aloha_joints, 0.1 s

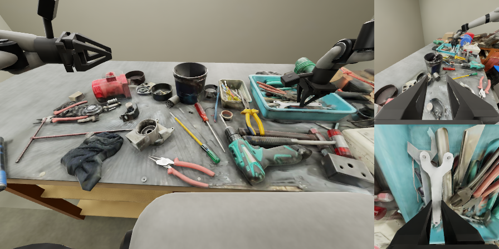R joints -105 49 -112 -68 32 1 -66, 486 -362 45, 0 0 -100, 100 -6 0, 18. L joints -91 82 -92 -85 90 -17 -73, 469 276 225, 37 -91 -17, -93 -37 0, 39. Torso joints 679. Base. Camera 62 61 364, 70 0 -71, 0 -100 0
[-1.591, 1.427, -1.608, -1.491, 1.570, -0.296, -1.278, 0.44, -1.832, 0.857, -1.962, -1.180, 0.554, 0.017, -1.147, 0.20, 0.679, 0.000, 0.000, 0.000]

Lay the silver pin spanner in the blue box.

[-1.591, 1.427, -1.608, -1.491, 1.570, -0.296, -1.278, 0.44, -1.829, 0.857, -1.962, -1.180, 0.554, 0.017, -1.135, 0.00, 0.679, 0.000, 0.000, 0.000]
